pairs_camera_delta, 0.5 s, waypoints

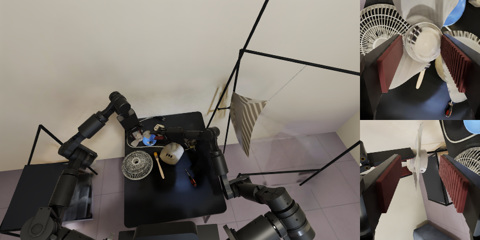R -157 93 1171, -83 5 56, 42 70 58, 43. L -265 95 1196, 11 56 82, 80 -54 27, 43. Camera 1234, 0 -62 -79

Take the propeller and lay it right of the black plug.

R: position x=-39 y=-1 z=+28 rotation rx=+0.5 ry=-0.1 rz=-0.2 grip=+2 | L: position x=+0 y=-1 z=+0 rotation rx=+0.0 ry=+0.0 rz=+0.2 grip=-7
